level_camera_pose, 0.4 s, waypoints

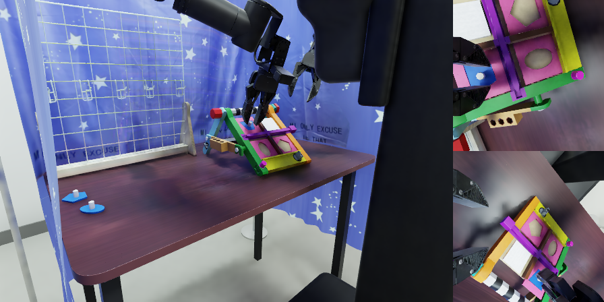R 261 66 955, -34 91 -26, -94 -30 17, 60. L 82 135 846, -26 95 19, -93 -19 -32, 30. Camera 281, 0 27 96, 100 1 0
R565516489466591474406470517060 L520534461474595519407481468030

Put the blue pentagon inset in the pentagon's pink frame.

L519525457474595520407481468033
